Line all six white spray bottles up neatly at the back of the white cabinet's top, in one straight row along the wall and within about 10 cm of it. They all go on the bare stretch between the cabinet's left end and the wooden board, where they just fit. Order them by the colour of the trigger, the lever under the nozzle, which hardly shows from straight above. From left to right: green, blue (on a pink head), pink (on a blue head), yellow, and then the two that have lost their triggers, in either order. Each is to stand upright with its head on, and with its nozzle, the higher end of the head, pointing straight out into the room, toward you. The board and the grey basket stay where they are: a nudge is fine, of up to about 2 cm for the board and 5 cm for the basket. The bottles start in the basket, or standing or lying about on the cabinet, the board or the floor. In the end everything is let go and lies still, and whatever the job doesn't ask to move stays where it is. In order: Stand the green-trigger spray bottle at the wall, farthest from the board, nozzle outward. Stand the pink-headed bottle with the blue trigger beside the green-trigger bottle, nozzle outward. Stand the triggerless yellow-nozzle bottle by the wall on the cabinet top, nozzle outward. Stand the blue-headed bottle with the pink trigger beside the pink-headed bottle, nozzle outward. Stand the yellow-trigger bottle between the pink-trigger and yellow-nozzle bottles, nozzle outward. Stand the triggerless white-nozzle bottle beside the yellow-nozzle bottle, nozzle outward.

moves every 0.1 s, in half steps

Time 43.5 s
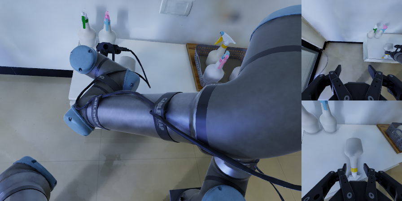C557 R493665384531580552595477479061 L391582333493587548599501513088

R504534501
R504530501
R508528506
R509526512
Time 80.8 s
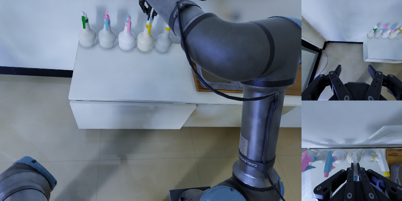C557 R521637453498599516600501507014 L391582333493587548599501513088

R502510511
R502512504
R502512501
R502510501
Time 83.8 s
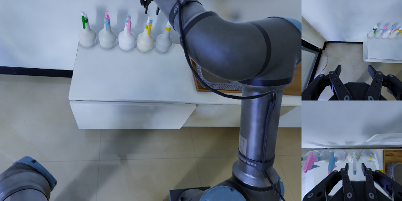C557 R521630454499599515600500507048 L391582333493587548599501513088

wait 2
R513500500500504500500
R550498500498518503500
R607496498495536506500
R662496492491554508500
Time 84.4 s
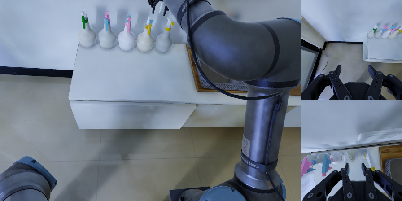C557 R530630454498599514600502497048 L391582333493587548599501513088

R703494480490570510500
R734492466487582510500
R754492446488592513500
R762490425486596515500
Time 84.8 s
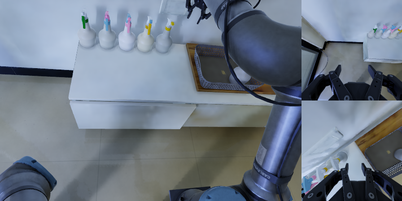C557 R571628449497600508586507450048 L391582333493587548599501513088

R760490406486600515500
R746488390485600516500
R726490380486598515500
R699492377486590515500
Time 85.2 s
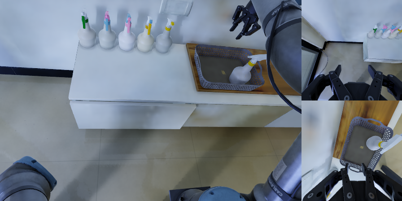C557 R621625427490599503532506405048 L391582333493587548599501513088

R668492384488580513500
R634494396489566512500
R597496418491552508500
R557500448495532504500
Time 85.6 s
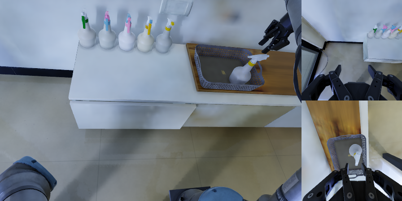C557 R645624409485599502492501400048 L391582333493587548599501513088

R523502477499514502500
R505502494
hold
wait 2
R500514500
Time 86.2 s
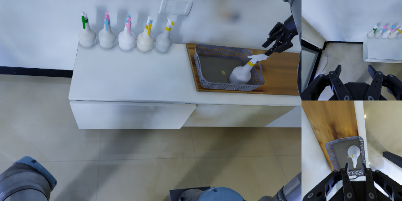C557 R647624407484599502488501401048 L391582333493587548599501513088

R500524500
R501532498
R501530498
R501530498
